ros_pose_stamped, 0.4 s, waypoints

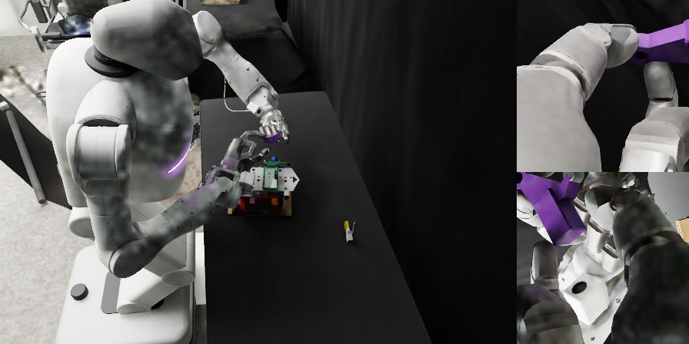R 384 66 229, 94 35 -5, 17 -57 -80, 34, tips -47 -74 198, -45 -117 199, -24 -78 97, -5 -82 91, 16 -87 80. L 440 89 248, -16 -84 52, 10 -54 -84, 12, tips -42 84 193, -42 104 193, -25 77 99, -5 79 94, 14 83 85. Camera 259 -829 1058, 8 68 -73, 99 -12 0
right_pose: {position: {x: 0.3837, y: 0.0661, z: 0.2292}, orientation: {x: -0.695, y: 0.208, z: -0.550, w: 0.413}}
right_gripper: {position: 0.0337}
right_thumb: {thumb_x: -0.0473, thumb_y: -0.0743, thumb_z: 0.1979}
right_index: {index_x: -0.0454, index_y: -0.1172, index_z: 0.1990}
right_middle: {middle_x: -0.0243, middle_y: -0.0778, middle_z: 0.0966}
right_ring: {ring_x: -0.0045, ring_y: -0.0817, ring_z: 0.0914}
right_little: {little_x: 0.0162, little_y: -0.0873, little_z: 0.0805}
left_pose: {position: {x: 0.4397, y: 0.0893, z: 0.2479}, orientation: {x: 0.094, y: 0.482, z: -0.871, w: 0.007}}
left_gripper: {position: 0.0121}
left_thumb: {thumb_x: -0.0415, thumb_y: 0.0838, thumb_z: 0.1928}
left_index: {index_x: -0.0416, index_y: 0.1037, index_z: 0.1928}
left_middle: {middle_x: -0.0253, middle_y: 0.0768, middle_z: 0.0994}
left_ring: {ring_x: -0.0053, ring_y: 0.0792, ring_z: 0.0940}
left_little: {little_x: 0.0137, little_y: 0.0828, little_z: 0.0846}

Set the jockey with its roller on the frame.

right_pose: {position: {x: 0.3884, y: 0.0756, z: 0.2318}, orientation: {x: -0.695, y: 0.208, z: -0.551, w: 0.412}}
right_gripper: {position: 0.0323}
right_thumb: {thumb_x: -0.0474, thumb_y: -0.0742, thumb_z: 0.1979}
right_index: {index_x: -0.0453, index_y: -0.1172, index_z: 0.1990}
right_little: {little_x: 0.0162, little_y: -0.0874, little_z: 0.0804}
left_pose: {position: {x: 0.4395, y: 0.0892, z: 0.2478}, orientation: {x: 0.094, y: 0.482, z: -0.871, w: 0.007}}
left_gripper: {position: 0.0000}
left_index: {index_x: -0.0415, index_y: 0.1037, index_z: 0.1928}
